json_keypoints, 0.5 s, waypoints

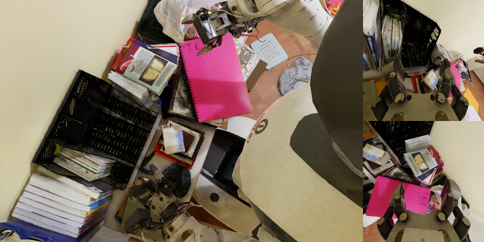R 394 -189 313, 54 60 -59, 83 -49 27, 97. L 302 236 276, 94 -29 -17, -17 -85 51, 88. Camera 229 135 987, 8 -14 -99, -85 -52 0
{"right": {"points": [328.9, -260.4, 383.9, 345.3, -160.2, 297.2, 442.4, -217.4, 328.3]}, "left": {"points": [188.6, 270.5, 295.8, 292.8, 190.4, 303.2, 310.9, 281.8, 248.6]}}

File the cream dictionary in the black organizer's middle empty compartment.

{"right": {"points": [336.2, -145.4, 354.0, 301.3, -80.3, 243.1, 413.9, -75.9, 271.0]}, "left": {"points": [126.3, 250.0, 242.3, 241.2, 189.6, 263.6, 240.6, 254.0, 177.3]}}
